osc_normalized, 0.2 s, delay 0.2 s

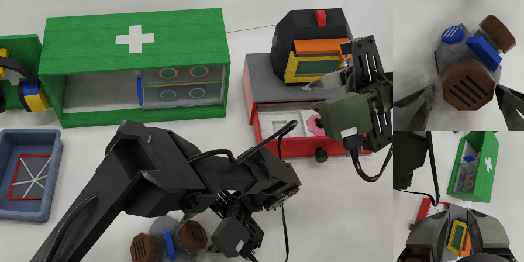R 283 -146 317, 53 51 -68, 67 23 70, 22. L 180 34 48, -13 68 -72, 61 63 48, 69. Camera -104 59 826, 55 -4 -83, -7 -100 0

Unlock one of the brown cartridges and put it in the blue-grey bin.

[0.000, 0.000, 0.000, 0.000, 0.000, 0.000, 0.38, 0.000, -0.004, 0.000, 0.000, 0.000, 0.000, -1.00]
